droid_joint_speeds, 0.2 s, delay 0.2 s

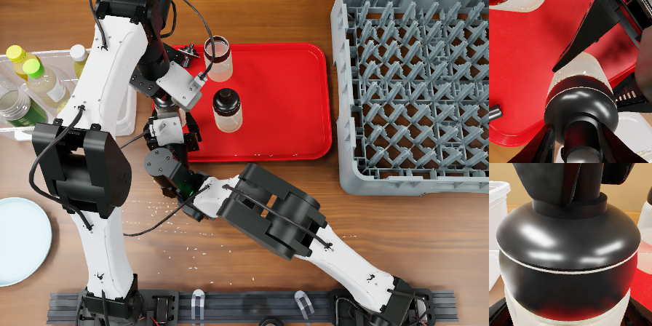R joints 58 145 82 52 51 7, 411 179 57, 98 13 -14, 14 -99 2, 66. L joints -8 126 119 -83 2 115, 421 175 138, 0 -4 -100, -83 56 -2, 30. Camera 18 5 889, 31 1 -95, -1 -100 -2

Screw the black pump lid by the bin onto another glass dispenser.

[0.02, -0.02, -0.02, 0.01, 0.07, 0.04, 0.04, 0.01, -0.02, 0.01, 0.01, 0.01, 0.00, 0.55]
